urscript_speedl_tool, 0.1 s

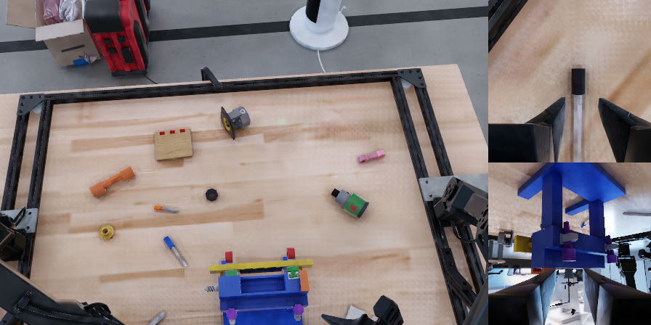R 117 736 64, -64 53 55, -66 -2 -75, 27. L -265 860 17, -21 96 -18, -68 -1 74, 31. Camera 904, -1 90 44, 100 1 0

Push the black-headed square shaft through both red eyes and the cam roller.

speedl(in_tool([0.000, 0.000, 0.000, 0.00, 0.00, 0.00]), a=5) # right
rq_move(167) # right
speedl(in_tool([-0.026, 0.004, 0.064, -0.02, 0.01, 0.00]), a=5) # left
rq_move(159) # left
